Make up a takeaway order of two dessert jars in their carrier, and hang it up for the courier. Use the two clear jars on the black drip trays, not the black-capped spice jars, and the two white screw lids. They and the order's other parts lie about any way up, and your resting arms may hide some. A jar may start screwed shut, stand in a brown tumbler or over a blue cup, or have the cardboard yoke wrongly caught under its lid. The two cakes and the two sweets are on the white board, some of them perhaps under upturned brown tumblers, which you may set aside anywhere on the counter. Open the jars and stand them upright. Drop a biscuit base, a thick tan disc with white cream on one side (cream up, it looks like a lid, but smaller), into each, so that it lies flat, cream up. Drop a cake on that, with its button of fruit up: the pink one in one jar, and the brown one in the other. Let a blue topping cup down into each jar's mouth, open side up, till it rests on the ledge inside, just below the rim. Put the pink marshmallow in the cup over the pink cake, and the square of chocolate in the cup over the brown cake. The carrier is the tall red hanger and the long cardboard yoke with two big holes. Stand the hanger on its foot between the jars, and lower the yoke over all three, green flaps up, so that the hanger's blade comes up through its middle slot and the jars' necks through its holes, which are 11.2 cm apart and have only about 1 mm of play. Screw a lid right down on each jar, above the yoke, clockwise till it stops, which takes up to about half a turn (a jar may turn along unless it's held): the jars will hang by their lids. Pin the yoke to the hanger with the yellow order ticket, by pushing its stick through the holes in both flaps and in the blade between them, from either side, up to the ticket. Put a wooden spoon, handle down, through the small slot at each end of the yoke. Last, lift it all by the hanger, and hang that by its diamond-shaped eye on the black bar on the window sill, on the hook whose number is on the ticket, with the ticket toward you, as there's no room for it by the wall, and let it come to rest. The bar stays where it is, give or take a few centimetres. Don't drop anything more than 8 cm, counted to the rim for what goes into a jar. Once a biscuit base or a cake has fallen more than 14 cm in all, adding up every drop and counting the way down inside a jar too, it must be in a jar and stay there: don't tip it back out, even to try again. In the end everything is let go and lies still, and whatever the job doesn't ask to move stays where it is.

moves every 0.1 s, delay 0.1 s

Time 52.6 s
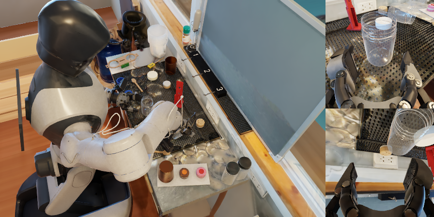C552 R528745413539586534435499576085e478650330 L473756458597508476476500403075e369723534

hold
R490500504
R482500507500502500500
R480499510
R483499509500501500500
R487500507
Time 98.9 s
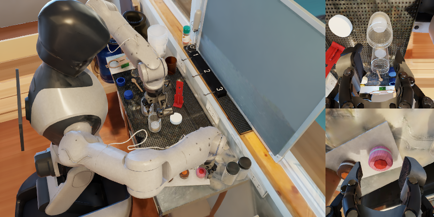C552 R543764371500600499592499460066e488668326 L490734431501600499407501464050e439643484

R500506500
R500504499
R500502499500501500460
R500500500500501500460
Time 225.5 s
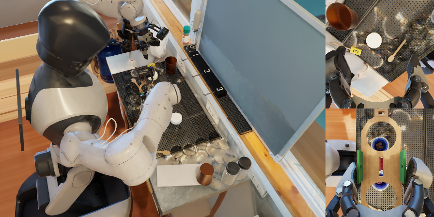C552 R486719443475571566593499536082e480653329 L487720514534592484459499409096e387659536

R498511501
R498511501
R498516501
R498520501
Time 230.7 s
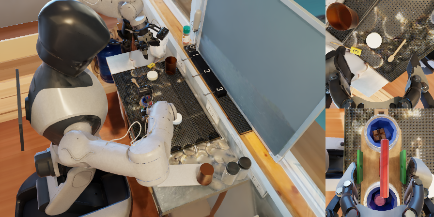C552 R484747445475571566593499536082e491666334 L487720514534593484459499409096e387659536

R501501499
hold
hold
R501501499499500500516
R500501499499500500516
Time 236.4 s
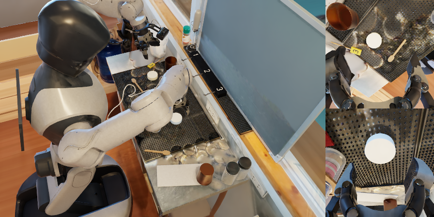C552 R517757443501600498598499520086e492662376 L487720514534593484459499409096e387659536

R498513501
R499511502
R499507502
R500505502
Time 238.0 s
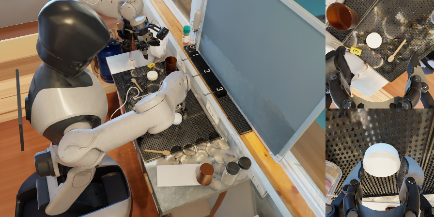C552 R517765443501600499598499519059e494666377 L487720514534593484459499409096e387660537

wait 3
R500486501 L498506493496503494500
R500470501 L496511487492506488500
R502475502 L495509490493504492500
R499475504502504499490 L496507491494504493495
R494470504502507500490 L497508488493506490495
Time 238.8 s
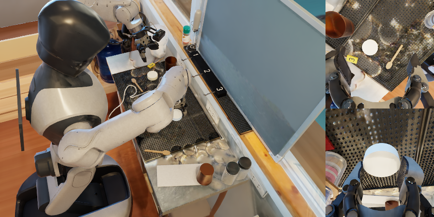C552 R516757444501600498598500518059e492663376 L486723511544586475454498411096e380667540

R495468506503506500490e497490490 L495510489492505491500
R492469507503509500490e496490491 L495511488492505491500
R486469510504513500490 L495512486491506489500
R488474509503510499490 L494511488493505492500
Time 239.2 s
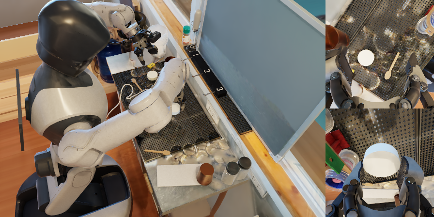C552 R513745446500600502600500504059e491659373 L485726506554575462446496416092e373678541

R488473507503510499490 L494511489492504492494
R486469506504513500490 L495511486491506489494
R489473505503509500490 L495511489493505492500
R492482493502502499490 L494512487492505491500
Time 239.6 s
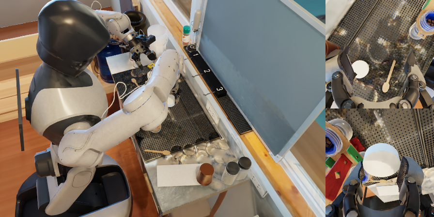C552 R507735449501600506599500487059e487653371 L483730501560562450439496421087e367688541

R492488482501497499490 L494513484490507488500
R491492500 L491519481488506487493
R490495522 L491520480488505486493
R484499532500495500490 L488524475489502488493
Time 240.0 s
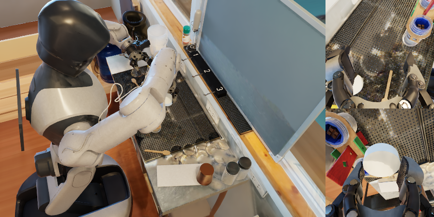C552 R504731448501600507599499488059e486650368 L481734495566542437432499427083e362694540

R482502531499491500490 L488526474491499490500
R483503520499487500490 L488525472492495491500
R485504510499483499490 L487525472493493493500
R488504502498481499490 L486525470494491496500e507490504
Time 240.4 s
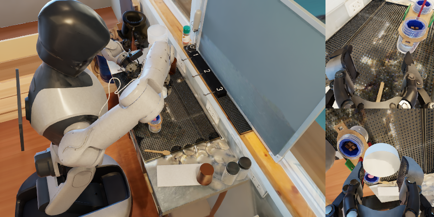C552 R498731457501600507600499503059e485651377 L478743486574523437435502424078e361696539

R487504500498481499490 L487525471496489497500e547458516
R488504499499482499490e496496503 L485527468496490498500
R487504500499482500490e496496503 L481531467497491501500
R489503500499482499490 L486527463496491500500
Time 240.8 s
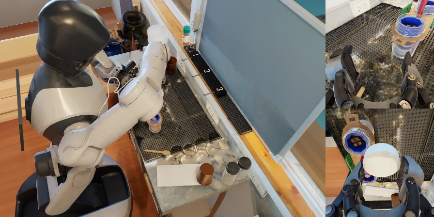C552 R492733457500600504595499530059e484651378 L475752477587513452451504413078e377687543

R489503500499481499490 L490522461496492500500
R488503500500483499490 L497514463497497501500
R490503501500486500490 L502506467497500502500
R491502501500488500490 L506500476
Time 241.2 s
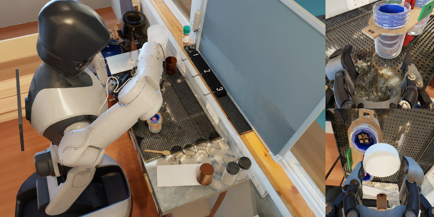C552 R489734456501600502585498553059e484651379 L473759464591512460460501408078e397695543

R495501501500494500490 L503499485
R492502501500490500490 L500499494
R489503500499484500490
R487504500499483500490
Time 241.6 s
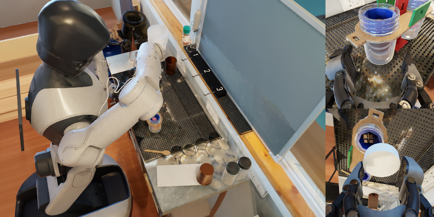C552 R486735456501600501575498566059e484652379 L475759459591512460460500409078e403698542

R489503501500486500490
R491503501500488501490 Le494503501
R494501501500493501490 Le494503501
R495501501500495500490
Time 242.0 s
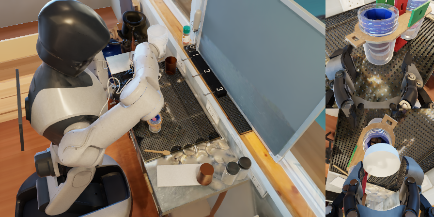C552 R483736456501600500561499579059e485653380 L475759459591512460460500409078e402699542

R494501501500493500490e506508499
R493502501500492500490e507509499
R494502500500492500490
R495501499500493500490
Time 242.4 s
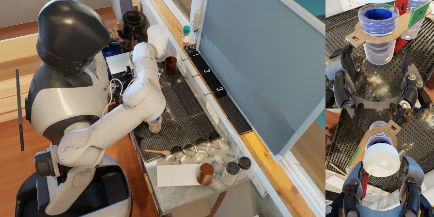C552 R481737456502600500554499584059e486655380 L475759459591512460460500408078e401699542

R497500500500496501490
hold
hold
hold
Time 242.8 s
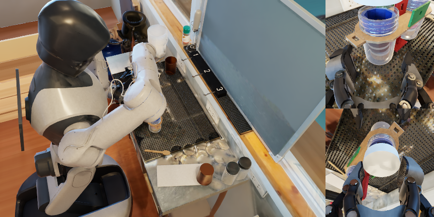C552 R481737456502600499549500587059e487656380 L475759459591512460460500408078e402699542

hold
R499505500500500499490 L507501497
R499511500499501498490 L514502495
R498512499 L516503495
R498510499 L513503496
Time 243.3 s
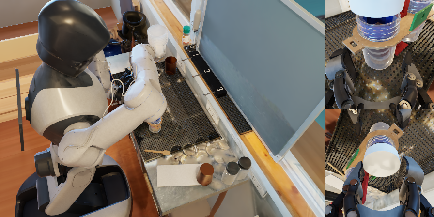C552 R480739456503600499550499587059e487656381 L478759457591511460460499409078e404700542

R499507500 L511502496
R499504500 L507502498
R500504499 L506502499
R500504499 L506502500
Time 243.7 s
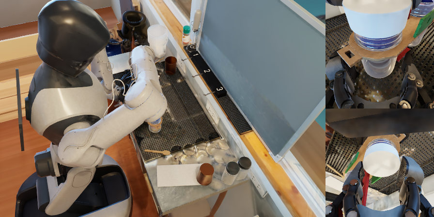C552 R480741456503600499550499587059e487658382 L481759456591511460459499409078e407701541

R500504499 L506501499
R500504500 L505502499
R500504500 L505502499
R500504500 L506502499e500505499
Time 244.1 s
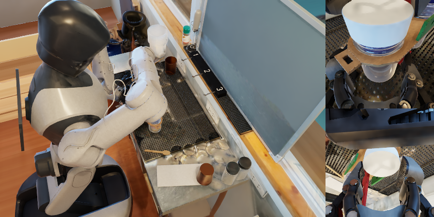C552 R480743456503600499550500587059e488658382 L483760455591511460459499409078e409702540

R500503499 L505502499e499505500
R500502499 L503501501500500499460
Re503504500 L501501501501500499460
Re503504500 L501500501501500500460
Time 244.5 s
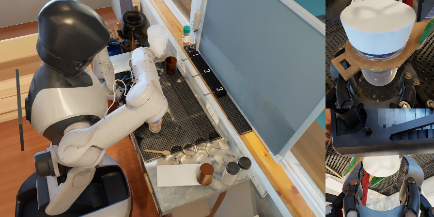C552 R480743456503600499550500587059e488659382 L485760454591511459459500409064e409703540

L501500501500500500460
L501500501500500500460
L501500501500500500460
hold
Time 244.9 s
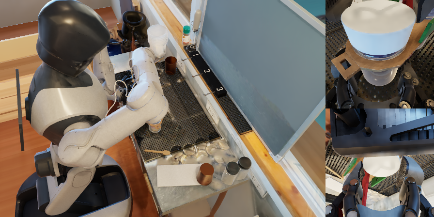C552 R480743456503600499550500587059e489659382 L485760454591511459459500409063e409703540

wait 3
R500500500500507500490
R499501500500515500490
R499501499499518500490
R499501499499518500490
R499501500499519500490
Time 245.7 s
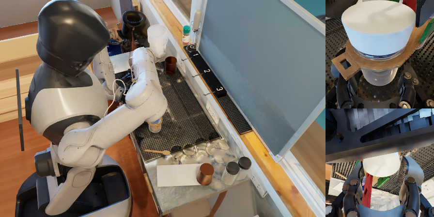C552 R480744456503600498567499574059e487658382 L485760455591511459459500409063e409703540

R499501500500519500490
R499501499500518500490
R498501499499518500490
R498501499499518500490e492491504
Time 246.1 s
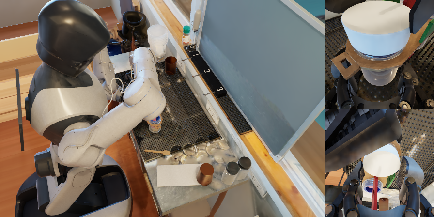C552 R480744456502600498585499552059e486656383 L485760455591511459459500409063e409703540

R498501499499518500490e492491504
R498501499500518500490
R498501500500518500490
R498502500500518500490
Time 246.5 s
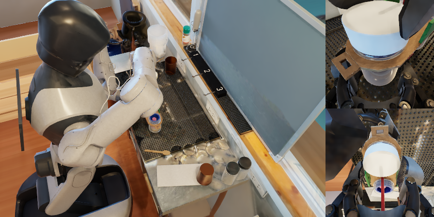C552 R480744456502600497596499526059e484654384 L485760455591511459459500409063e409703540

R498502500500518501490
R498502500500518501490
R498502500500518500490
R497501500500518500490
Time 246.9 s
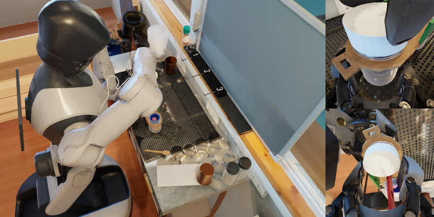C552 R480744456501600497600499499059e483654384 L485760455591511459459500409063e409703540

R497502500500517501490
R497503500500517501490
R497504501500518501490
R497504501500510501490
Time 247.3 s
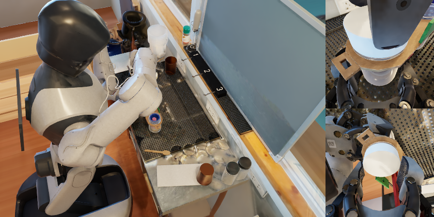C552 R480745456500600497596499472059e483653384 L485760455591511459459500409063e409703540

R498504500
R498504500
R497504500
R500500500
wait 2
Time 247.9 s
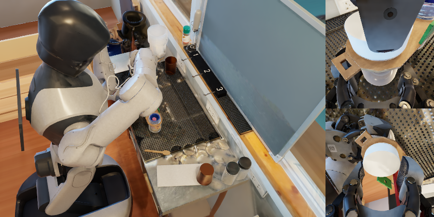C552 R480745457500600497594499467059e483654384 L485760455591511459459500409063e409703540

hold
hold
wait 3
R500500500500500499514
R500500500500500499509
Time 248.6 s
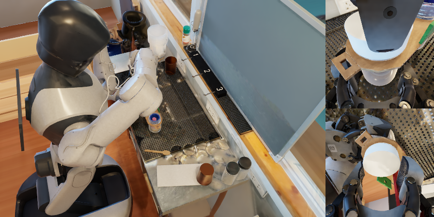C552 R480745457499600497594500467059e483654384 L485760455591511459459500409063e409703540

R500500500500500500507
hold
R502499501
hold
R501500502501500499500
R500501503502500498500
R500500503502480498500
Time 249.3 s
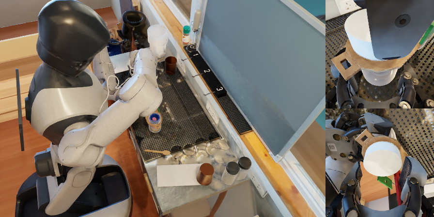C552 R479746456499600497594500467068e483654384 L485760455591511459459500409063e409703540

R501499502501460499500
R500498501500455500500
R500498502501455500500e509509496
R499499502501454500500e511512495
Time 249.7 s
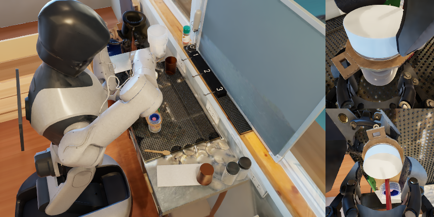C552 R480746456501600498598499522068e484654384 L485760455591511460459500409063e409703540

R499500501500455501500
R500499501500455500500
R498499503501455501500
R498499503501475501460
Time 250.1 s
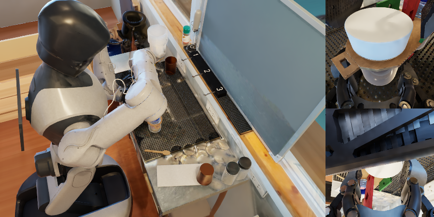C552 R480746456502600498561500580068e488659383 L485760455591511460459500409063e409703540

R499499502501495501460e506509497
R498500501501499501460e504506498
R498500502501500501460
R498500502501500500460
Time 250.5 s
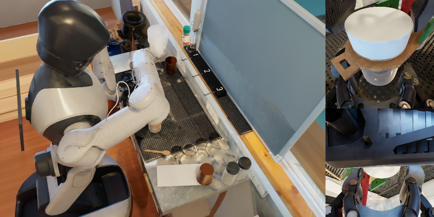C552 R480746456502600499550500587061e490661382 L485760454591511459459500409063e409703540

R498500502
R498500501
R498499501
R498499501
R498500501
R498500501
R498499501
R498499501
R498500501
R498500501
R498499501
R498499501
R498500501
R498500501
R498499501
R498499501
R498500501500507501490
R498500501500515501490
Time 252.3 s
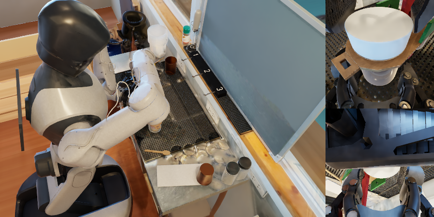C552 R480746456502600500552499585061e490661382 L485760455591511459459500409063e409703540

R498499501500518500490
R498499500500518500490
R498499500500518500490
R498500500500518500490
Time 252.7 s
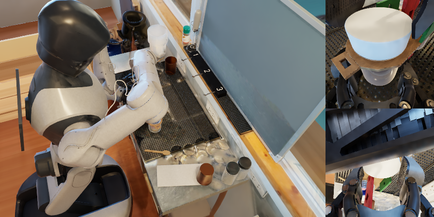C552 R480746456501600499573499569061e488659382 L485760455591511459459500409063e409703540

R498500500500517500490
R498499500500517500490
R498499500500518500490
R498500500499518500490
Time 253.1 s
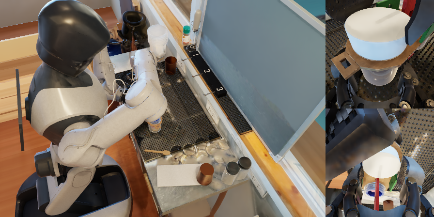C552 R480746456501600499589499546061e487658383 L485760455591511459459500409063e409703540

R498500500499518500490e493493504
R497499500500518500490e493492503
R498499500500517500490
R498500500500517500490
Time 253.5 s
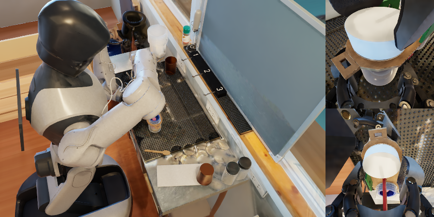C552 R480746457501600499598499520061e486656383 L485760455591511459459500409063e409703540

R497500501500518500490
R497500501500518500490
R498500500500517500490
R498500500500517500490
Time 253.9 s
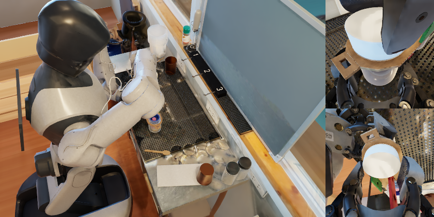C552 R480746457501600498600499492061e485655384 L485760455591511459459500409063e409703540

R498500501500518500490
R498500501500518500490
R498500500500510500490
R498500500
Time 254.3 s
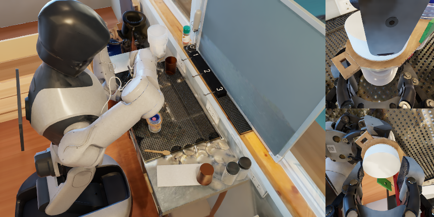C552 R480746457500600498595499468061e485655384 L485760455591511459459500409063e409703540

R498499501
R498499500
R498500500
R498500500
R498500500
R498499501
R498499501500500500514
R498500500500500500507
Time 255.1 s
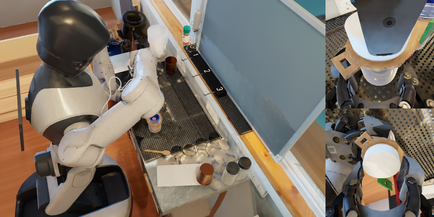C552 R480746457500600498594499467061e485655384 L485760455591511459459500409063e409703540

R498500500500499500505
L499501499
L499501499
L499501499
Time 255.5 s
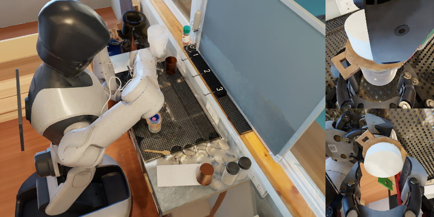C552 R479746457500600498594500467068e485655384 L485760455591511460459500409063e409703540

R500498502 L499501499
R500498502 L499500499
R500498502501480500500 L499500498
R500499502501461500500 L499501499
R500499501500455500500 L499500499
R500499500500455500500 L499500499
R499499500500455500500 L499500498
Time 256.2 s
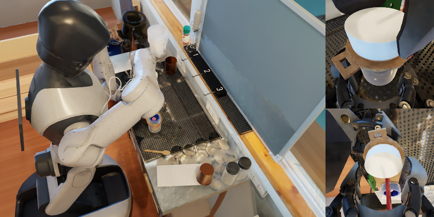C552 R479746457501600499597499522068e485656384 L485760455591511460459500409063e409703540

R499500500500455500500e510512495 L499500498
R499500502501455501500e513516495 L499500499
R498500501501455502500 L499501499
R498500502501475502460 L499500498
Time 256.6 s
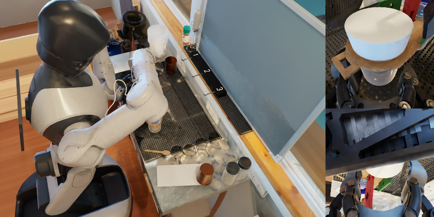C552 R480746456503600499560499580068e488660383 L485760455591511460459500409063e409703540

R498500502501495501460 L499500499
R497501501500500501460
R497501501500500501460
R497501501500500501460
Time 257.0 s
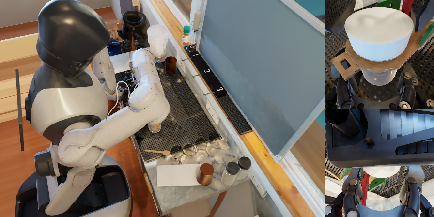C552 R480745456503600500549499587060e490661382 L485760455591511459459500409063e409703540

R497501500
R497500500
R498500500
R498501500
R498501500
R498500500
R498500500
R498501500
R498501500500507501490
R498500500500515501490
R498500500500517501490
R498500500500516500490
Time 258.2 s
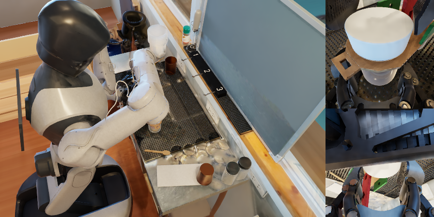C552 R480745456502600500561499579060e489660382 L485760455591511459459500409063e409703540

R498500500500517500490
R498501500500517500490
R498501500500516500490
R498500500500516501490
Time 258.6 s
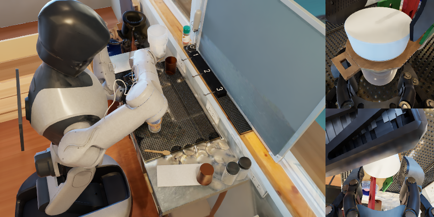C552 R480745457502600500579499561060e488659382 L485760455591511459459500409063e409703540

R498500499499516501490
R498501499499517500490e494493503
R498501500500517500490e493492503
R498500500500516500490
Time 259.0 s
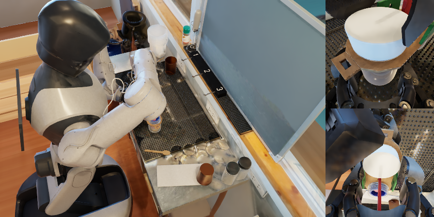C552 R480745457501600499592499539060e487657383 L485760455591511459459500409063e409703540

R498500500500516500490
R498501500500517501490
R500500500500500500490
R500500500500500500490
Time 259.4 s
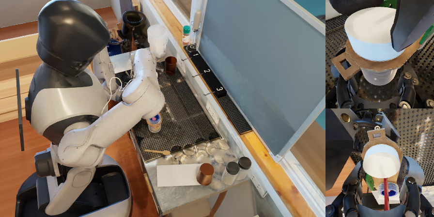C552 R480745457501600499598499520060e485656383 L485760455591511459459500409063e409703540

R500500500500504500490
hold
hold
R500500500500504500490
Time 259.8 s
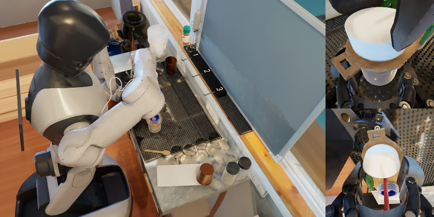C552 R480745457501600499598499519060e485656384 L485760455591511459459500409063e409703540

R500500500500508500490
R499500500500510500490
R499500500500510500490
R499500500500505500490
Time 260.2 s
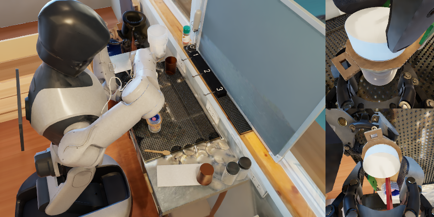C552 R480745457501600499600499507060e485655384 L485760455591511459459500409063e409703540

hold
hold
hold
R499500500500508500490
R499500500500515500490
